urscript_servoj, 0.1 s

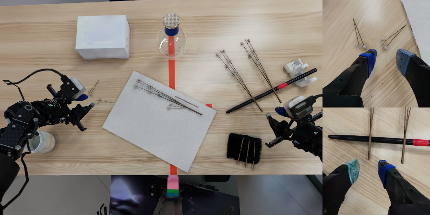R joints -12 62 -26 76 43 20 2, 255 -281 71, 61 33 -72, 49 -87 1, 23. L joints -27 -52 54 54 -33 -40 4, 305 251 49, 38 -44 -82, -75 -66 0, 27. Camera 146 -4 701, 20 5 -98, -1 -100 -6
servoj([-0.2126, 1.0880, -0.4606, 1.3239, 0.7572, 0.3527, 0.0292]) # right
rq_move(190) # right
servoj([-0.4776, -0.9011, 0.9475, 0.9471, -0.5765, -0.7014, 0.0668]) # left
rq_move(179) # left

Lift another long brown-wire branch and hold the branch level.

servoj([-0.1845, 1.0415, -0.4677, 1.2756, 0.7385, 0.3774, 0.0474]) # right
rq_move(188) # right
rq_move(177) # left
